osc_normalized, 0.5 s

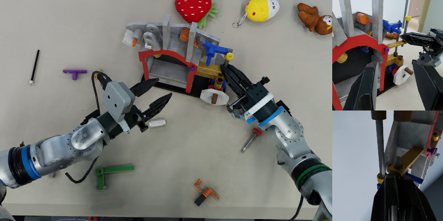R 371 -166 155, 77 63 12, -63 78 -3, 5. L 314 -31 172, 63 -78 -4, -78 -63 6, 38. Camera 80 -42 663, 36 0 -93, 0 -100 0

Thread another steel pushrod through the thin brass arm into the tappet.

[0.001, 0.000, 0.008, -0.006, 0.015, -0.008, 1.00, 0.049, -0.398, 0.034, 0.169, 0.208, 0.343, 0.29]
